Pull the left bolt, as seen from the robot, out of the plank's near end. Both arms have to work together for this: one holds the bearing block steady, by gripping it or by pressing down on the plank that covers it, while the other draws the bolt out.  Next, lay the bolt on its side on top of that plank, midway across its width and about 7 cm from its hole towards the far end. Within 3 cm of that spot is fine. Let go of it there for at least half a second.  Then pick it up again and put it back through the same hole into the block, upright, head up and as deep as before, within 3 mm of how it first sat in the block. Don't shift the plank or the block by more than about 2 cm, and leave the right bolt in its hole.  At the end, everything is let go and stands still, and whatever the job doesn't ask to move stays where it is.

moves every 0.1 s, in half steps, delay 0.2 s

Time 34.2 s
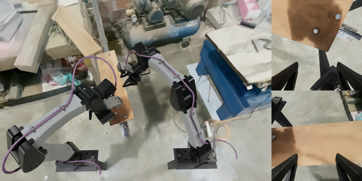C562 R478691365425562476477510597062 L458690318509600505558499419063

R480398493516490533500 L523492523512502484500
R480398493516490533500 L524492525512502484500
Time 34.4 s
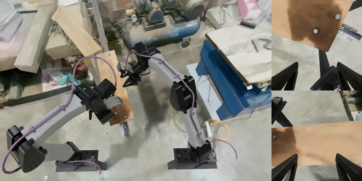C562 R478691365425562476477510597062 L458690318509600505558499419063

R480398493516490533500 L524492525512502484500
R480400493516490533500 L524492525512502484500
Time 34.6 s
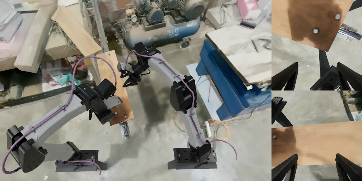C562 R478690365425562476477510597062 L458690318509600505558499419063

R481402492514490532500 L524492525512502484500
R480402493514490532500 L524492525512502484500
